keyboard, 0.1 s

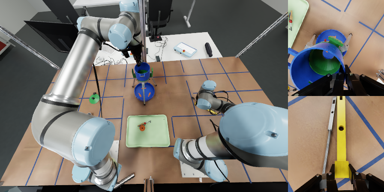R 489 799 259, 22 97 -11, -52 2 -86, 30. L -65 454 460, 0 100 1, -52 0 86, 5. Camera 813, -5 91 41, 100 5 0

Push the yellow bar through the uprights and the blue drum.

R> a2 r10 w2 e2 x30 L> x5
